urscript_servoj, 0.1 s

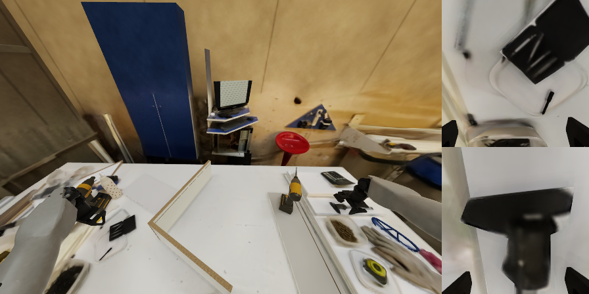R joints -51 -64 74 49 6 15 64, 555 -696 97, 0 1 -100, 100 -3 0, 76. L joints 2 43 21 -77 -59 55 99, 443 692 154, 0 0 -100, -19 -98 -1, 89. Torso joints -125. Base. Camera 153 59 821, 82 0 -58, 0 -100 0
servoj([-0.8963, -1.1216, 1.2841, 0.8526, 0.1058, 0.2553, 1.1160]) # right
rq_move(39) # right
servoj([0.0281, 0.7523, 0.3601, -1.3425, -1.0251, 0.9516, 1.7299]) # left
rq_move(3) # left
set_torso([-0.125])
set_base([0.000, 0.000, 0.0000])

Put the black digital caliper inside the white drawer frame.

servoj([-0.8930, -1.1135, 1.2857, 0.8395, 0.1069, 0.2608, 1.1089]) # right
rq_move(36) # right
set_base([0.000, 0.000, 0.0007])
